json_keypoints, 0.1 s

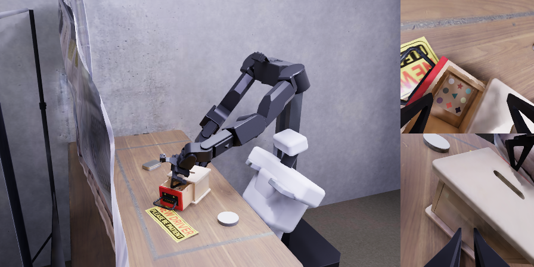R 508 213 68, 40 80 -45, 88 -20 44, 15. L 656 318 120, 36 -45 -82, -27 -89 37, 98. Camera 1020 1693 841, -31 -88 -34, -94 34 0
{"right": {"points": [459.7, 117.8, 121.5, 492.9, 217.0, 60.0, 523.7, 210.0, 75.6]}, "left": {"points": [613.5, 371.3, 219.0, 640.2, 265.5, 142.0, 672.1, 370.2, 98.9]}}

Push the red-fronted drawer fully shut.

{"right": {"points": [458.3, 119.8, 122.4, 491.7, 219.0, 61.0, 522.9, 211.9, 76.9]}, "left": {"points": [612.0, 373.0, 218.6, 639.0, 267.4, 141.1, 671.2, 373.0, 98.7]}}
